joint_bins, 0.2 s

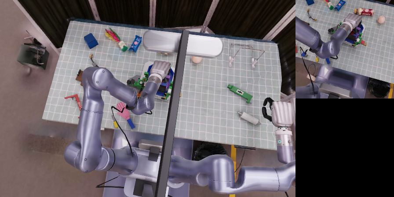R joints 9 -50 -4 -84 -88 92 19, 325 -472 270, 41 56 -72, 84 8 54, 4, tips -24 97 102, -45 103 130, -41 79 80, -55 82 68, -71 77 58. L joints -103 -76 -17 -108 -32 69 43, 424 -27 214, -8 -51 -86, 99 -12 -1, 15, tips 8 102 116, 29 112 145, 33 77 94, 46 80 80, 63 78 73. Camera 20 15 1177, 28 4 -96, 14 -99 0

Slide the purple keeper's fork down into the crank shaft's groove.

128 128 128 128 128 128 128 10 128 128 128 128 128 128 128 128 128 128 128 128 128 128 128 128 123 129 131 130 129 127 0 128 128 128 128 128 128 128 128 128 128 128 128 128 128 128
